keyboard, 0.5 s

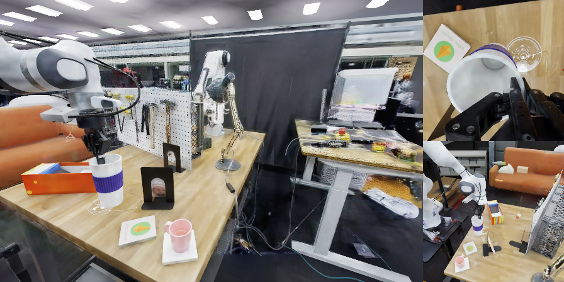R -361 247 523, 5 100 -5, -86 7 50, 7. Camera 444, 1 31 95, 100 -3 0

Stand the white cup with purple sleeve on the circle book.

> d57 f9 s43 x7
